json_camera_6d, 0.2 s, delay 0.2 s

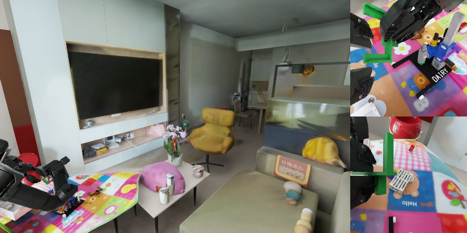R -987 502 1307, -45 60 66, 76 64 -6, 7. L -1064 494 1292, 58 70 42, -62 71 -32, 33. Camera 1021, 0 -97 -24
{"right": {"position": [-0.987, 0.502, 1.307], "rotation": [0.465, -0.475, 0.747, 0.762, 0.644, -0.065], "gripper": 0.007}, "left": {"position": [-1.064, 0.494, 1.292], "rotation": [0.526, 0.078, -0.847, -0.623, 0.713, -0.322], "gripper": 0.033}}

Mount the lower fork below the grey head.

{"right": {"position": [-0.987, 0.502, 1.307], "rotation": [0.465, -0.476, 0.747, 0.763, 0.643, -0.065], "gripper": 0.000}, "left": {"position": [-1.054, 0.509, 1.300], "rotation": [0.528, 0.082, -0.845, -0.626, 0.710, -0.323], "gripper": 0.032}}
